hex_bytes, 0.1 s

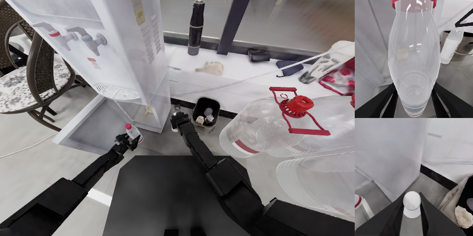R -15 529 324, -34 50 80, 92 1 39, 30. L -278 615 229, 44 21 87, 89 0 -45, 60. Base. Camera 782, 0 87 50, 100 0 0

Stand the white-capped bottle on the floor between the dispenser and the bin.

7DA7F87F58167F27E2FFE8557E591E82F8127FFCC6800800800
